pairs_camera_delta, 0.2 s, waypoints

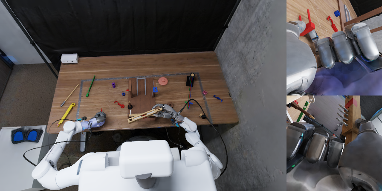R 72 116 1215, -95 27 -17, 32 83 -46, 26, tips -60 -149 236, -58 -184 236, -27 -148 136, -6 -149 133, 15 -156 127. L -329 139 1389, -2 -63 77, 100 -2 1, 7, tips -48 164 224, -49 179 226, -23 156 128, -4 159 124, 14 165 116. Camera 1304, 0 -48 -87

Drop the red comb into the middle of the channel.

R: rotation rx=+0.0 ry=+0.0 rz=+0.1 grip=-26 thumb thumb_x=+0 thumb_y=+0 thumb_z=+0 index index_x=+0 index_y=+0 index_z=+0 | L: position x=-1 y=-11 z=-17 rotation rx=+0.2 ry=-0.1 rz=+0.1 grip=-7
